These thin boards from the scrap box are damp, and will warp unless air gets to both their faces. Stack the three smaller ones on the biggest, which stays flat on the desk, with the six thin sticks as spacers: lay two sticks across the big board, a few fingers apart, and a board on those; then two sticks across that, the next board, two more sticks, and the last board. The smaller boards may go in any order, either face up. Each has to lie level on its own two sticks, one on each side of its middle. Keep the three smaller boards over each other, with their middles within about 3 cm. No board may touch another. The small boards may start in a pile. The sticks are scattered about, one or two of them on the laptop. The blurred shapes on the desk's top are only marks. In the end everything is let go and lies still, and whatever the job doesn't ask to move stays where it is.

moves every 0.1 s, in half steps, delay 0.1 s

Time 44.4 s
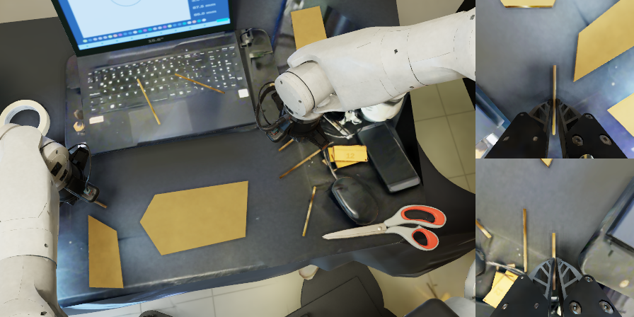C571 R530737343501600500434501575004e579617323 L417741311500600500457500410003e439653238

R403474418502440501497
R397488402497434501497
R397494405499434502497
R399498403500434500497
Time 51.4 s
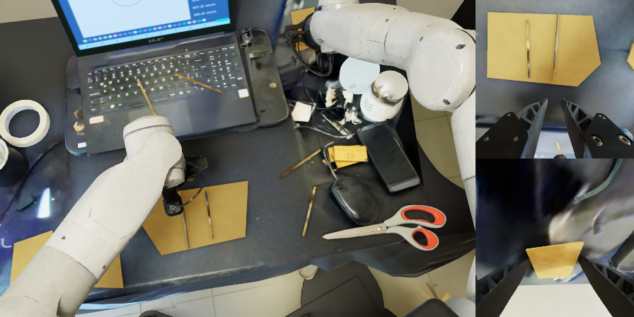C571 R541741412494587549401500488078e572634325 L466730318496599515403500475023e438645238

R501502498500500500488 L477500561512490503500
R503500499500500500490 L466500597522486507500
R502500501500500500490 L453500615525484509500
R502500501500500500490e488498497 L451500626527482510500
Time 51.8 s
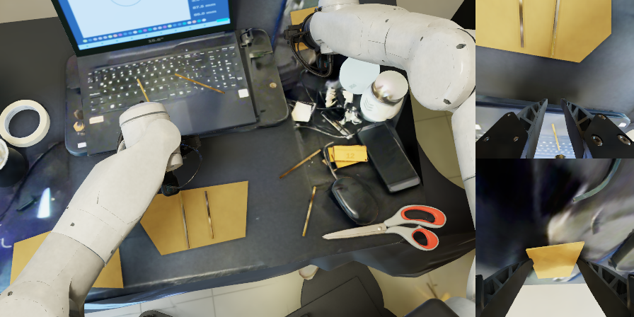C571 R541741412493587549401499487073e572634325 L461730333491596526405500468023e442647243

Re485496497 L447500625527480510500
L449500619524480511500
L458500587518484509500
L469500554512490508500
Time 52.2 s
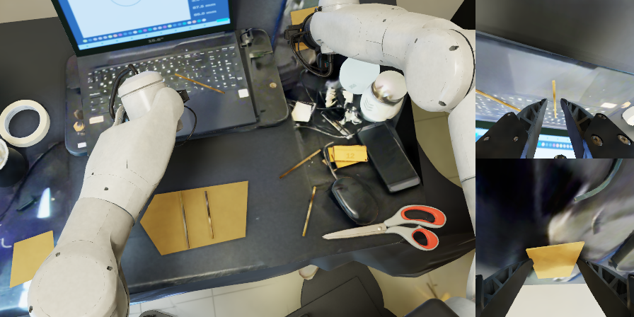C571 R541741412493587549401500487073e570634325 L452730358480589541410500457023e453650255

L480508523505494503500
L494512506
L497514501
L502510501
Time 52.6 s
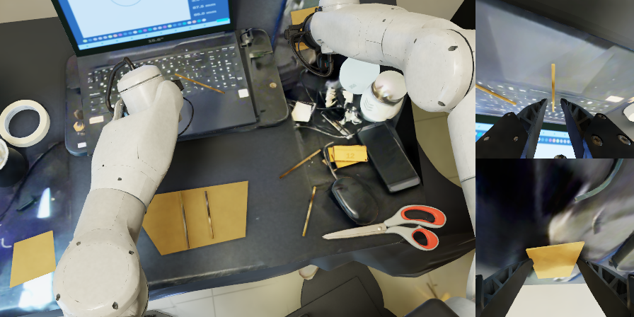C571 R541741412493587549401499487072e570633325 L449732363477587544412500453023e459652258

L502506501
Re487498498
Re487498498
hold
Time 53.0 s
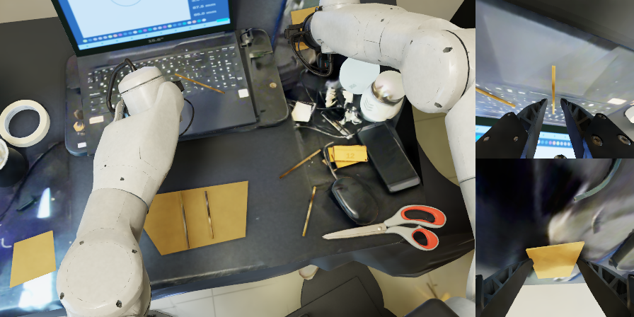C571 R541741412493587549401499488072e569633325 L449732363477587544412500453023e459653258

hold
hold
hold
hold
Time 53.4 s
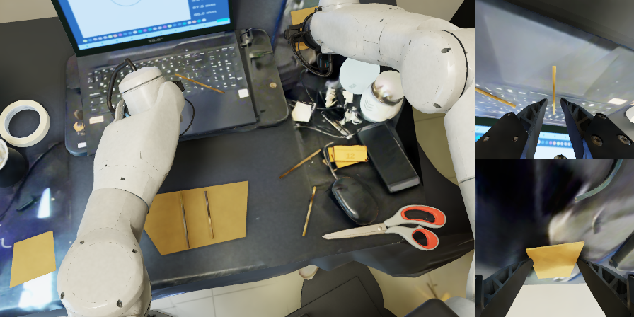C571 R541741412493587550401499487072e569633325 L449732363477587544412500453023e459653258

hold
R499494497
R499486497
R486464477500490500490
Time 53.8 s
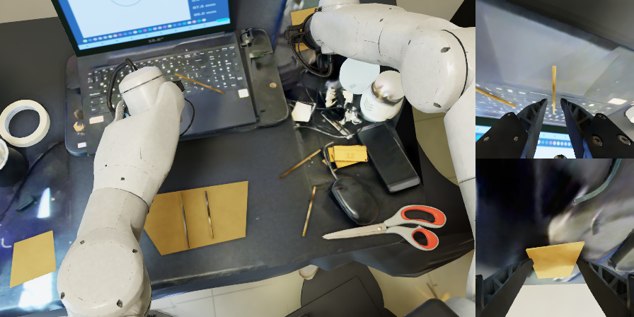C571 R541740411493587549401499487072e569631324 L449732363477587544412500453023e459653258

R475448455501480498490
R453456419500464500490
R440472391500454500490
R436490375498452499490
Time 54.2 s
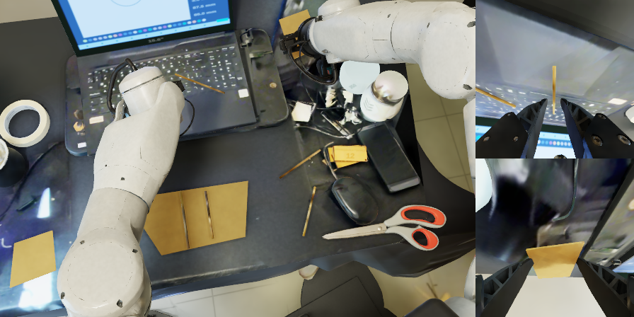C571 R534732399484586548405500468072e570618323 L449732363477587544412500453023e459653258

R434496374499450502490
R437500373498448499490e502466487
R438500376498450499490e498472489
R430498376499450502490
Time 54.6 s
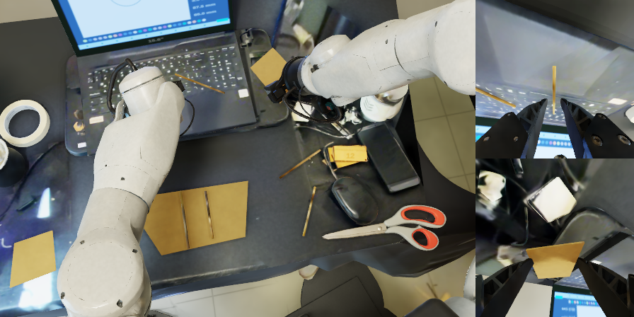C571 R521732373468587538424501435072e569609319 L449732363477587544412500453023e459653258

R432500374500450500490
R432498374500450500490
R432498374499448502490e473488487
R432498374499448502490e473494487
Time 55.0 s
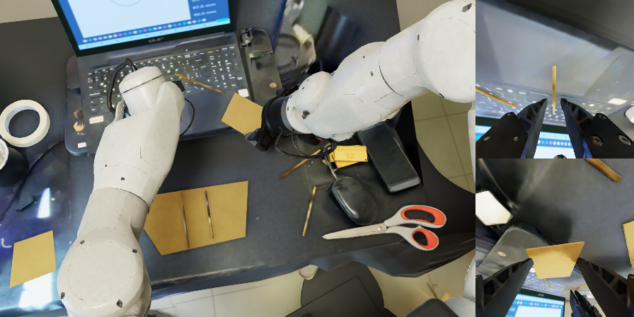C571 R506732347456587524453501412072e562604316 L449732363477587544412500453023e459653258

R432500374498450499490
R432500374500450500490
R432498374500448500490
R437508380500452500490
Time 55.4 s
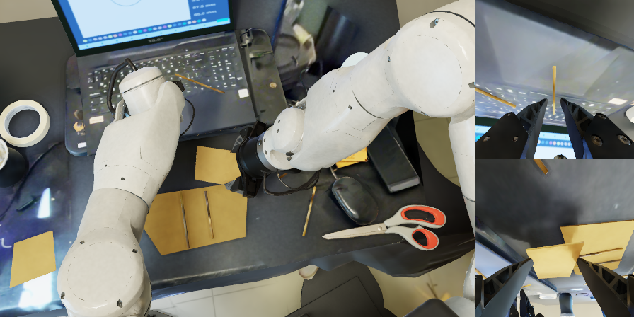C571 R492732321451587506489501401072e554604312 L449732363477587544412500453023e459653258

R441518390499456502490e455524488
R460530426499470502490e469534499
R476534460500484500490
R489526483500494500490
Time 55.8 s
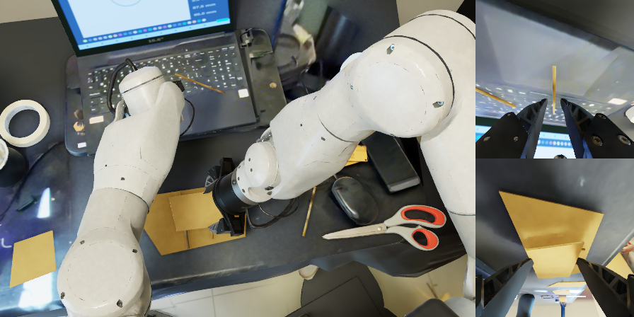C571 R482737302451587492517501401072e545608309 L449732363477587544412500453023e459653258

R494514494
R497506501
R497504501
hold
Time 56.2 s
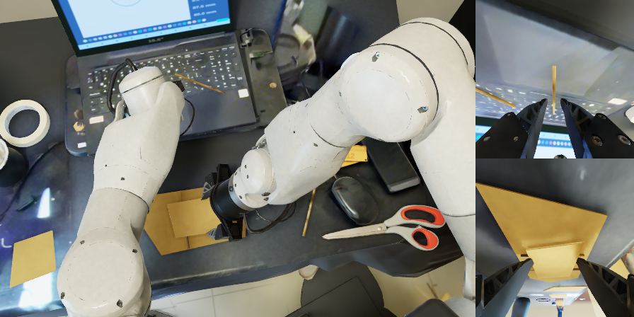C571 R482739301451587491518500402072e544611309 L449732363477587544412500453023e459653258

hold
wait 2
L499502497500502500500
L501506496
L501506496
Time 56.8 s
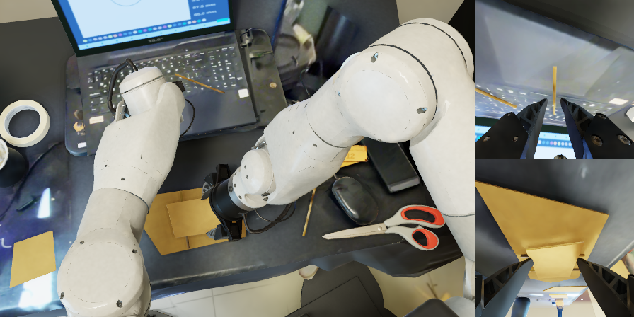C571 R482739301451587491518500402072e543611309 L449733363477587544411500454023e459653258

L499506497
L498504499
L498504499
hold
